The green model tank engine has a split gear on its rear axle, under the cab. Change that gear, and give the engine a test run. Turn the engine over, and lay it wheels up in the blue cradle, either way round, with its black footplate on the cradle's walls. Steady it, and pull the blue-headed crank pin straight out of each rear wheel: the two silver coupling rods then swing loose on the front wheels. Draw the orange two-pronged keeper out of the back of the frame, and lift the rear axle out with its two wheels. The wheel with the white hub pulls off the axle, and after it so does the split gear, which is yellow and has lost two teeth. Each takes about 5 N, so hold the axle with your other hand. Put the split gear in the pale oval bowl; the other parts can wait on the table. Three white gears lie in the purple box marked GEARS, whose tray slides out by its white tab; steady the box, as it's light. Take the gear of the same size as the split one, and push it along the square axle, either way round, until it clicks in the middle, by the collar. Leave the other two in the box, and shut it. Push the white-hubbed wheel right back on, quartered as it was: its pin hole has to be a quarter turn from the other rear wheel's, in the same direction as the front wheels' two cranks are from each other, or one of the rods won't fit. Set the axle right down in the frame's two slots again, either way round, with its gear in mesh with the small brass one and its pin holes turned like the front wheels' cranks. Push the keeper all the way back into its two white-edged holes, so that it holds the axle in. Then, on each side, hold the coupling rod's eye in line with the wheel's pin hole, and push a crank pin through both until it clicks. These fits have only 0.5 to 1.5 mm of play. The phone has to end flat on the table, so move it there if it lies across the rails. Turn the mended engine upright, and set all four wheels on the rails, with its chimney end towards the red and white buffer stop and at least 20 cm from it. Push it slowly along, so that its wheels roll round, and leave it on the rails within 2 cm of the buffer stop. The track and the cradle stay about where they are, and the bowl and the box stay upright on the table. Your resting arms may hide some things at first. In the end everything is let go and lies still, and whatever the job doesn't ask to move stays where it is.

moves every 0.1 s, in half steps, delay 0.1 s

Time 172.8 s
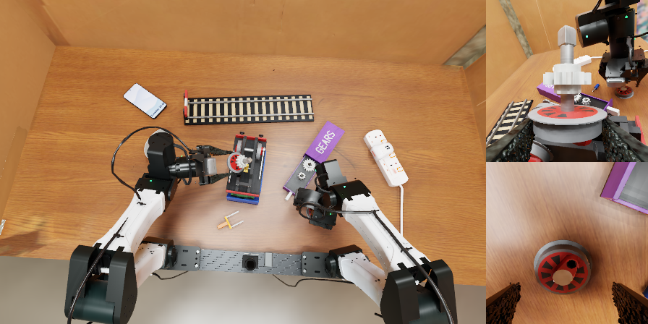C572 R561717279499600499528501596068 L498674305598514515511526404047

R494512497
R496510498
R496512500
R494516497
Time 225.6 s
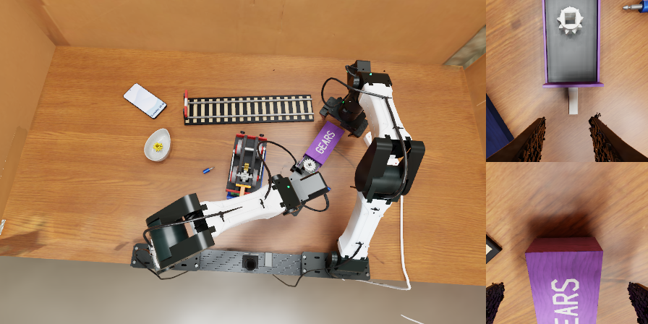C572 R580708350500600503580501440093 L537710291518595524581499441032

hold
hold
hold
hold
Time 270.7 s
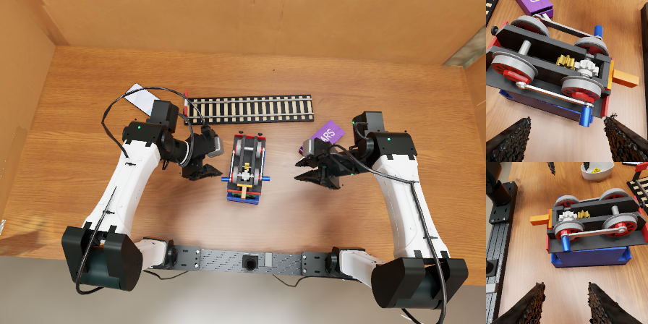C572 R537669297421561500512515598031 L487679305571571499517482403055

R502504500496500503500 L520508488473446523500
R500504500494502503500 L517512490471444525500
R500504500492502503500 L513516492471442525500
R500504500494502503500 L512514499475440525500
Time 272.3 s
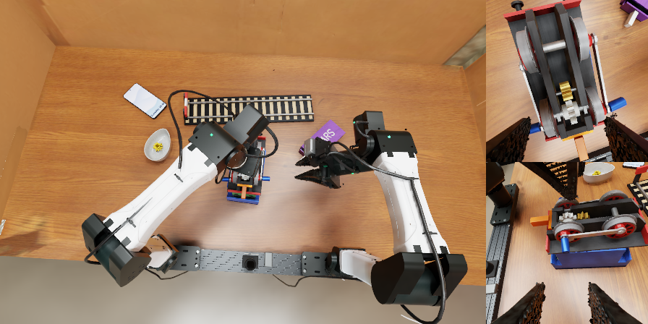C572 R537669297420560500511516598031 L503675306517597517595489470055

R500504498 L511530524502460516500
L502532516502472514500
L500528516503484510500
L498526514503492506500
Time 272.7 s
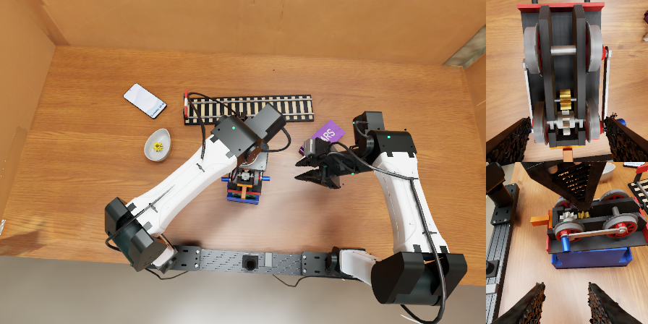C572 R537669297420560499511516598031 L504678308507598517599495488055

L498526514503496506500
L493532509501498508500
L489536505499498510500
L488542501497498512500
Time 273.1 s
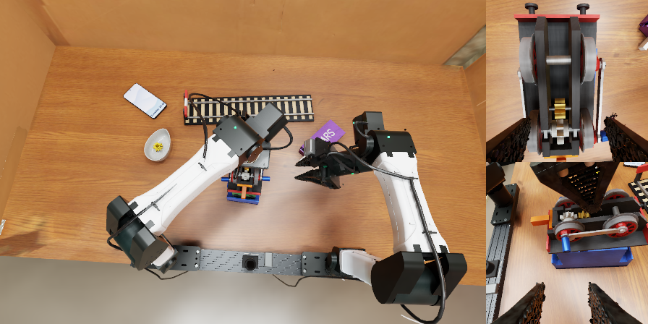C572 R537669297420560499511517598031 L506678310509598520599493489055

L488544501497498512500
L488544501497498512500
L486540500497498512500
L486536498497498512500
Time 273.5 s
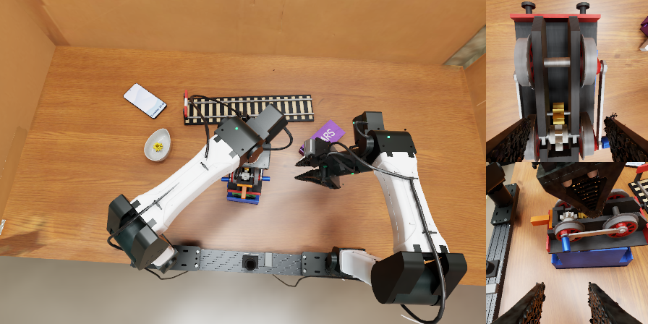C572 R537669297420560499511516598031 L506680310509598520599493489055

L486532498497498510500
L486532498497500510500
L486530498497500512500
L484528498497498512500
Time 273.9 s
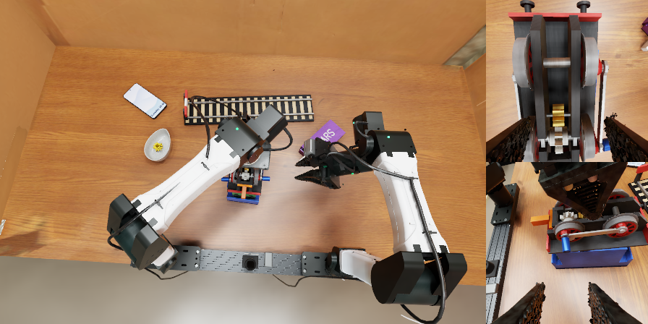C572 R537669297420560499511516598031 L506681310508598520599494489055

L486522500499498510500
L490514501499498506500
L496506502
hold
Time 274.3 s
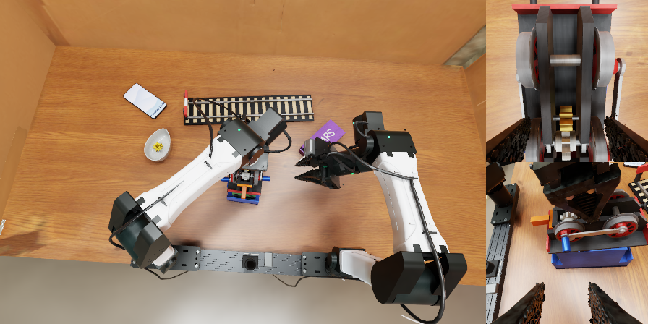C572 R537669297420560499511516598031 L505684310504598518599498490055

hold
hold
hold
L502506500
L502510500502498502500
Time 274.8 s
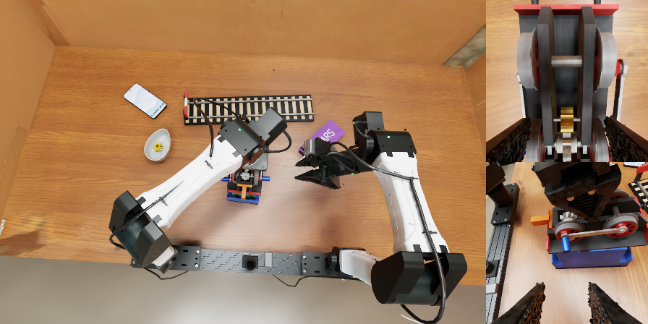C572 R537669297420560499511516598031 L505684310504598519599498490055

L500514500
L500518500503498504500
L500520502
L498520504
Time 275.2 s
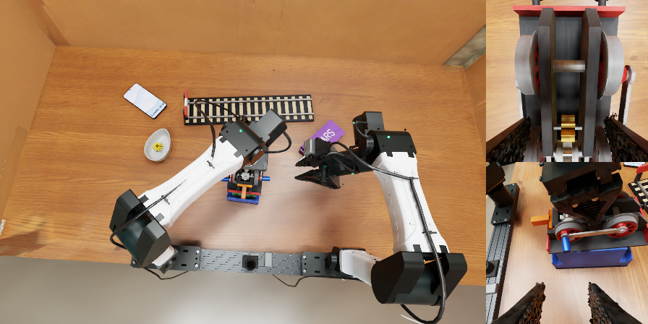C572 R537669297420560499511516598031 L504687311503598520600499492055

L500514502500502502500
L502512500
L502514500
L502514500
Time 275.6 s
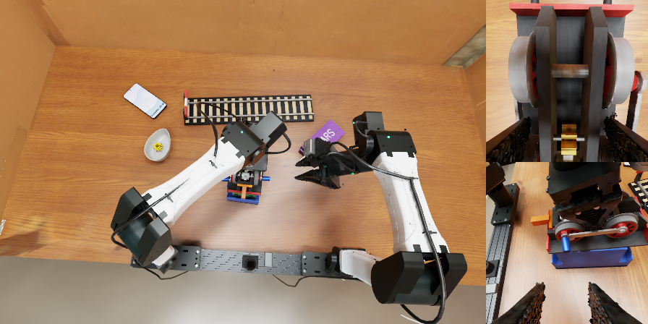C572 R537669297420560499511516598031 L504689312502598521600500492055

L502514500
L502514500
L500514500
L500510500
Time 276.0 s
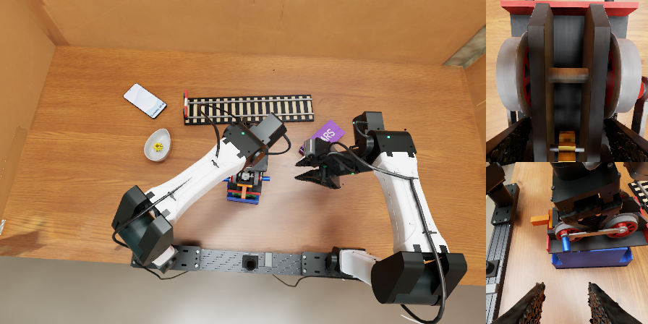C572 R537669297420560499511516598031 L505692312502598521600500492055

L500504500
hold
hold
hold
R492494503484508498540 L500500500500504500472
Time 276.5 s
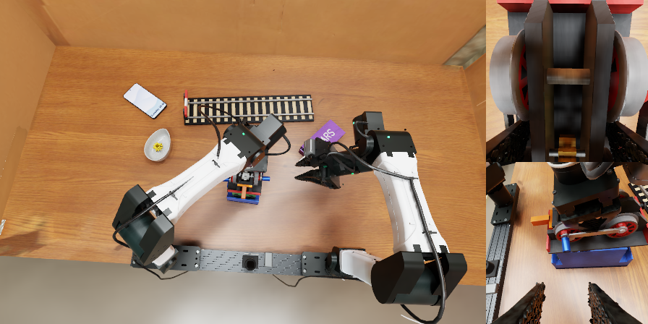C572 R537669297420560499511516598031 L505693312502598520600500492055

R485490506468514498540 L500500500500504500472
R480482514458522499531 L500500500500502498485
R477474521458524497514 L500500500500502498485
R475468521458526497507 L500500498500502500485
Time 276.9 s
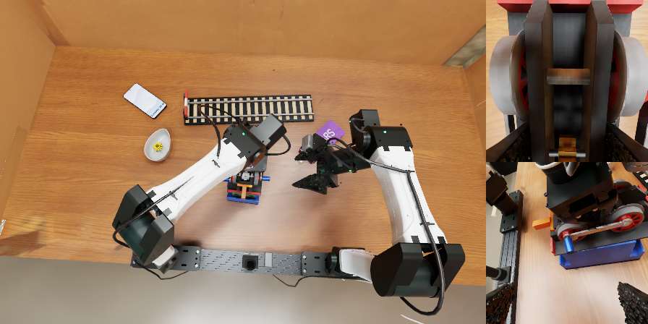C572 R536670298420559495518532593080 L505693312502598520600500492044

R475468521456526497500
R475468521456528497500 L500484500
R475468523456528499500 L500468498
R475466521456528499500 L500442500
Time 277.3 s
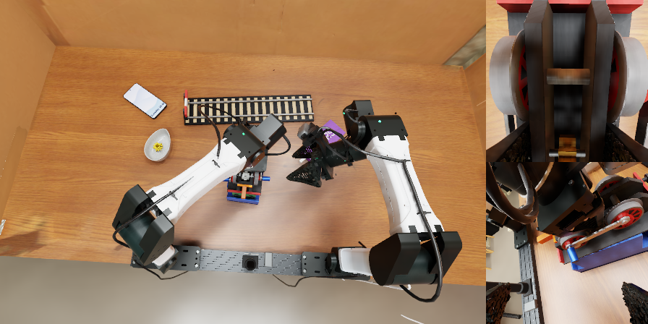C572 R533667300420559491530553580084 L505693312502598520600500491044

R473466521456526499500 L504416502
R471464521456526501500 L503394506505498495490
R471464523456526501500 L504382515509496493490
R471464523456528501500 L502384514514492488490
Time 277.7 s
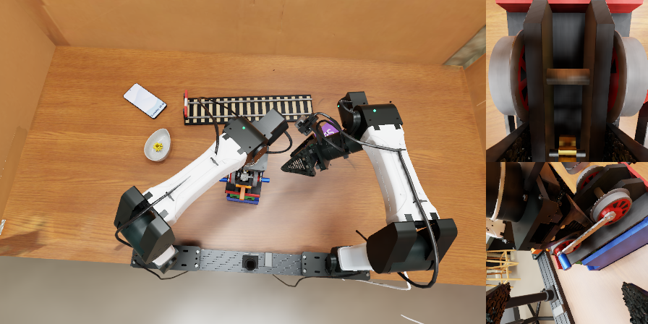C572 R530664303420558486540570559084 L504685309500599515599501489044

R469464520458528501500 L499390512517488480490
R470464518456528501500 L486418500518482468490
R470462518455526503500 L477432489520476454490
R469464520455526503500 L469440472519474444490
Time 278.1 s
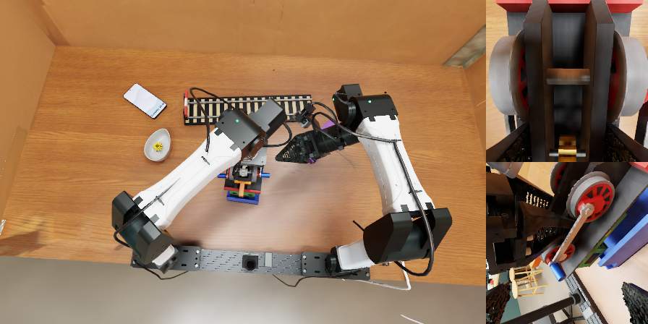C572 R527662306418555484548581535084 L503677310506598518600496492044

R469464520455526503500 L465452459515474443490
R469462520456526501500 L473460456513476443490
R470462518456526501500 L475464457513478443490
R470462518456526501500 L477464457515480441490
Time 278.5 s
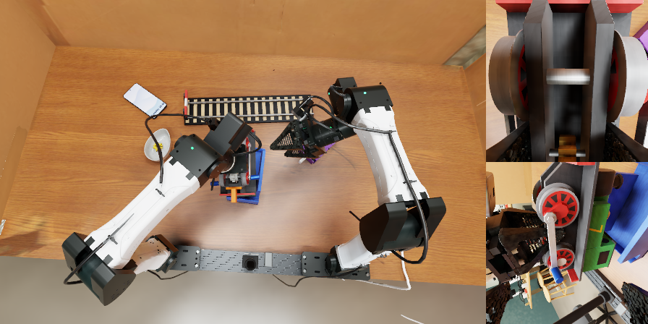C572 R524659309416552482551585508084 L496676306526592530596473501044

R468464518455526503500 L477462459517482442490
R468464518455526503500 L477460461519486442490
R468464518453526502500 L476458463521488442490
R469462520456526501500 L476454465525492445490
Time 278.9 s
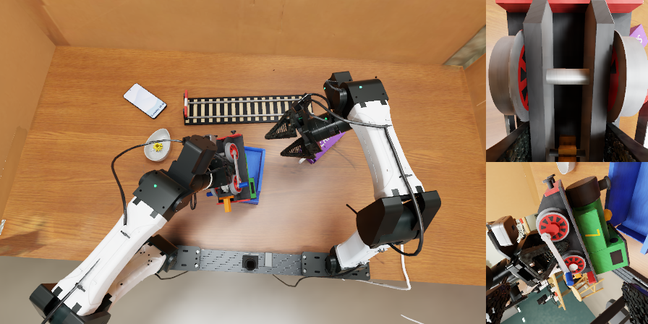C572 R521657311415549481551584484084 L490676301542581540588452506044

R469462520456526501500 L476452467529496447490
R469462520455526503500 L475444475534498450490
R468462518453526502500 L476436483536500452490
R468464518455524503500 L481416504537504460490
